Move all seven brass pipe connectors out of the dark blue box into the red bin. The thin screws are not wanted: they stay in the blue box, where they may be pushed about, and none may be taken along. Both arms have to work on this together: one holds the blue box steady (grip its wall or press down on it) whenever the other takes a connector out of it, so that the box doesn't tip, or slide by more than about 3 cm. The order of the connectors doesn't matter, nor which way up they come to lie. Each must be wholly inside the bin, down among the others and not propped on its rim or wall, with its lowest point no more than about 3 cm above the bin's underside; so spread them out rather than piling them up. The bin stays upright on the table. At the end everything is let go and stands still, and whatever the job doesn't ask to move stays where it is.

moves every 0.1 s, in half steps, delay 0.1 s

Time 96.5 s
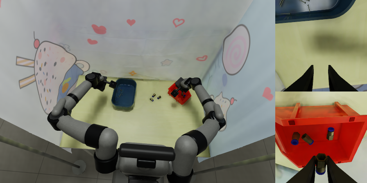C561 R585777412507597523430488571017e592694320 L442761400499600501478501402022e415682317

R482564505
R487542509
R497532510
R497526508
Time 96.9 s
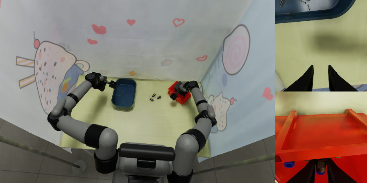C561 R585789414506597523430488570017e585701324 L442761400499600501478501402022e415682317

R492526503
R490516501
R494508500
hold
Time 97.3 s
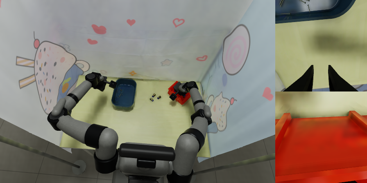C561 R584792414506597522430488570017e582703326 L442761400499600501478501402022e415682317

hold
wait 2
R500500498500500500514
R498500500500500500507
R500500500500500498505
